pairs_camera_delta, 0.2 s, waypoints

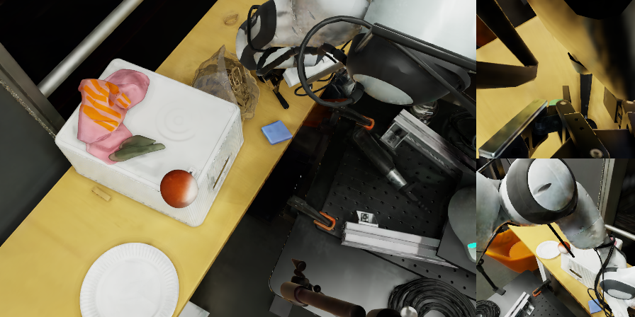R 122 -204 1066, 0 41 91, -85 47 -21, 40. Camera 945, 0 -41 -91

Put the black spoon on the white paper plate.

position x=+1 y=+5 z=+11 rotation rx=+0.3 ry=+0.2 rz=+0.2 grip=-1
